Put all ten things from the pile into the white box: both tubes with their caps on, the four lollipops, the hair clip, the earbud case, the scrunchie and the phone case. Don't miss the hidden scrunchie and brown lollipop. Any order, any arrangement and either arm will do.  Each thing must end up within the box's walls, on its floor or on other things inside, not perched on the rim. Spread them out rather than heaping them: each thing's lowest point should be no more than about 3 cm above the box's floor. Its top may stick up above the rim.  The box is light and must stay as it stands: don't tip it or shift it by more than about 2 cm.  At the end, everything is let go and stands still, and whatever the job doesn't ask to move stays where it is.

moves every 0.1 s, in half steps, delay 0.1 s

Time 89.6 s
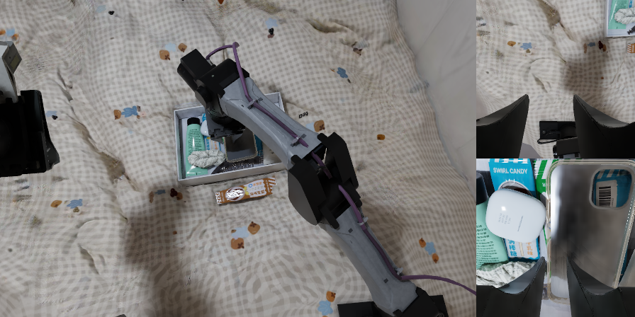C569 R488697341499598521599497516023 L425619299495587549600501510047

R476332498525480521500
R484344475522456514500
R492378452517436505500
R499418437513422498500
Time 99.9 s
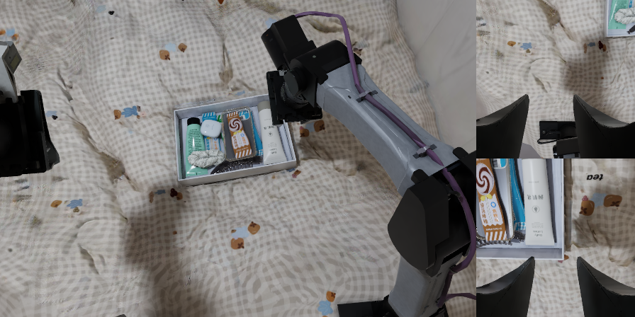C569 R524669339497594535599499513044 L425619299495587549600501510047

R517472493507492505500
R502494498502494502500
R494496501
R491492503501496504500
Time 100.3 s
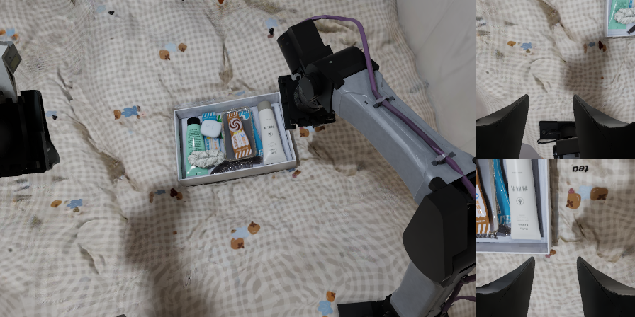C569 R529669337497594535599498515044 L425619299495587549600501510047

R491490503501496504500
R491490503503496505500
R491486503503496505500
R493486503503496505500
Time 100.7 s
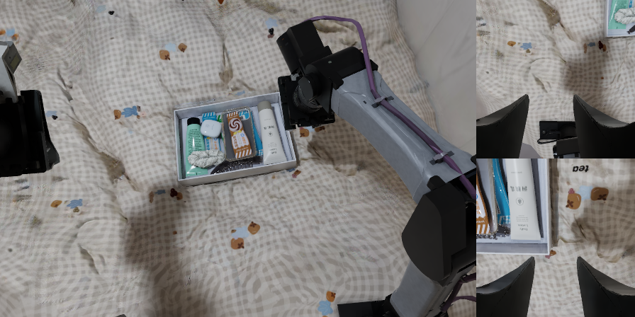C569 R529670337497594534599498515044 L425619299495587549600501510047

R493486503503496505500
R494486501503496505500
R494486501503496505500
R493486503503496505500
R491484503503496505500
R491484503503496505500
R491484503503496505500
R493484503503496505500
R493484503503496505500
R493484503503496505500
R493484503503496505500
R493484503503496505500
R493484503503498505500
R493484503503498505500
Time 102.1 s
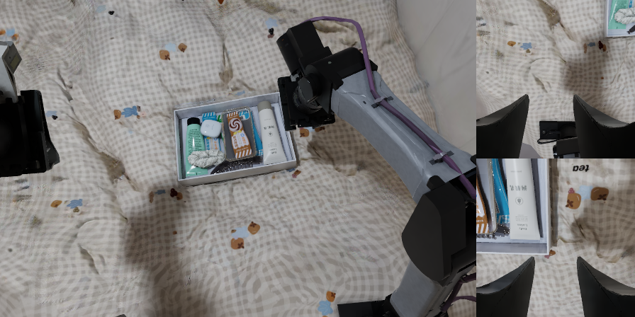C569 R529670337497594534599498515044 L425619299495587549600501510047

R493484503503498505500
R493484505503498505500
R493484503503498505500
R493484503
R493484505
R495484505
R495484505
R493484505503498505500
R493484505
R493484505
R495484505
R495484505
R495484505
R495484505
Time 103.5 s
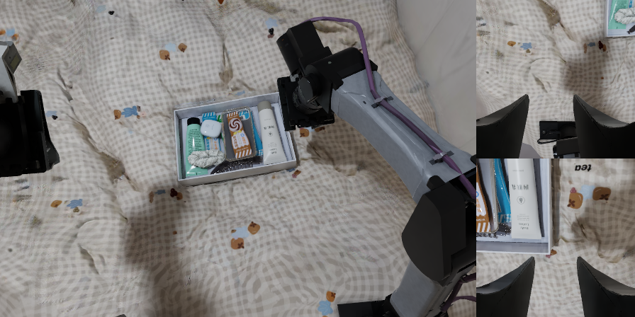C569 R528670337496594534599499516044 L425619299495587549600501510047

R495484505
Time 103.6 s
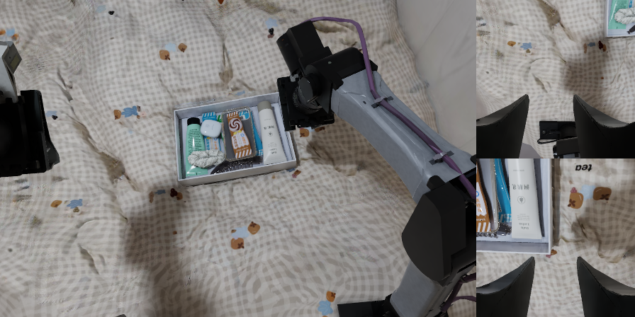C569 R528670337496594534599499516044 L425619299495587549600501510047

done
